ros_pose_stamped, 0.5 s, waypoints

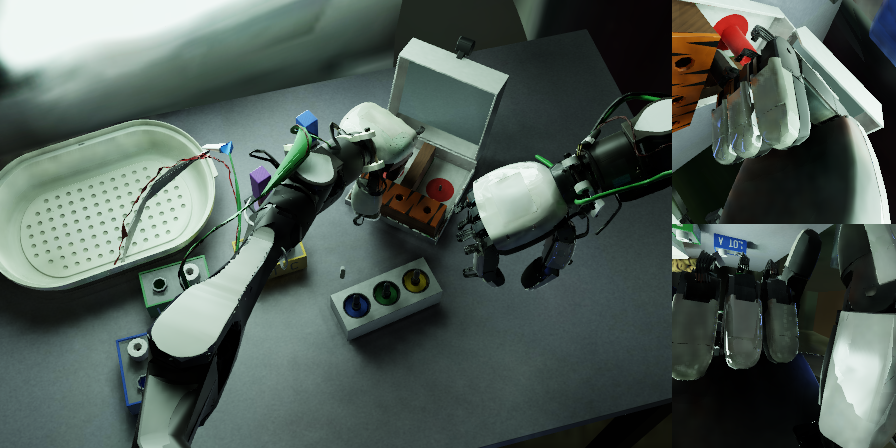R 310 -177 126, -66 27 -70, -38 -92 0, 18, tips 42 95 67, 45 51 71, 24 75 5, 38 73 -10, 51 70 -25. L 534 -106 26, -37 -33 -87, 67 -75 1, 49, tips 34 -106 77, 36 -32 80, 22 -73 12, 37 -72 -1, 51 -71 -14. Camera -18 164 1008, 46 -17 -87, -35 -94 0
right_pose: {position: {x: 0.3104, y: -0.1773, z: 0.1262}, orientation: {x: -0.904, y: 0.179, z: 0.382, w: 0.075}}
right_gripper: {position: 0.0183}
right_thumb: {thumb_x: 0.0421, thumb_y: 0.0951, thumb_z: 0.0670}
right_index: {index_x: 0.0449, index_y: 0.0514, index_z: 0.0715}
right_middle: {middle_x: 0.0241, middle_y: 0.0750, middle_z: 0.0049}
right_ring: {ring_x: 0.0381, ring_y: 0.0727, ring_z: -0.0098}
right_little: {little_x: 0.0508, little_y: 0.0695, little_z: -0.0254}
left_pose: {position: {x: 0.5344, y: -0.1060, z: 0.0262}, orientation: {x: 0.904, y: 0.343, z: -0.238, w: 0.094}}
left_gripper: {position: 0.0487}
left_thumb: {thumb_x: 0.0337, thumb_y: -0.1058, thumb_z: 0.0768}
left_index: {index_x: 0.0358, index_y: -0.0318, index_z: 0.0798}
left_middle: {middle_x: 0.0220, middle_y: -0.0728, middle_z: 0.0122}
left_ring: {ring_x: 0.0370, ring_y: -0.0720, ring_z: -0.0006}
left_little: {little_x: 0.0514, little_y: -0.0706, little_z: -0.0138}

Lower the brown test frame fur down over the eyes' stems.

right_gripper: {position: 0.0241}
right_thumb: {thumb_x: 0.0421, thumb_y: 0.0946, thumb_z: 0.0668}
right_index: {index_x: 0.0449, index_y: 0.0519, index_z: 0.0713}
left_pose: {position: {x: 0.5335, y: -0.1065, z: 0.0261}, orientation: {x: 0.905, y: 0.339, z: -0.238, w: 0.093}}
left_gripper: {position: 0.0186}
left_thumb: {thumb_x: 0.0345, thumb_y: -0.0999, thumb_z: 0.0757}
left_index: {index_x: 0.0366, index_y: -0.0371, index_z: 0.0786}
